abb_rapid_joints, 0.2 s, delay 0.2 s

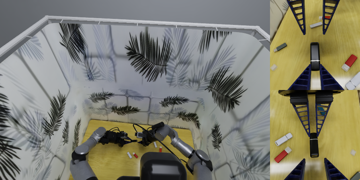R joints -57 -32 46 -83 -74 61 -137, 435 41 126, 11 64 -76, 99 0 14, 36. L joints -59 52 -77 -56 -20 -53 32, 437 106 96, 9 -86 -50, -99 -1 -15, 17. Camera -49 74 1251, 68 1 -73, 3 -100 2
T_ROB_R: MoveAbsJ [-56.8,-32.2,45.6,-82.9,-73.5,61.5,-136.6], vmax, fine, tool0;
T_ROB_R: g_MoveTo 35.7;
T_ROB_L: MoveAbsJ [-58.5,52.2,-76.8,-55.9,-20.2,-53.1,31.8], vmax, fine, tool0;
T_ROB_L: g_MoveTo 17.4;

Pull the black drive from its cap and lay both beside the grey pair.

T_ROB_R: MoveAbsJ [-57.0,-28.2,46.7,-76.9,-73.3,59.1,-140.7], vmax, fine, tool0;
T_ROB_R: g_MoveTo 35.8;
T_ROB_L: g_MoveTo 0.0;
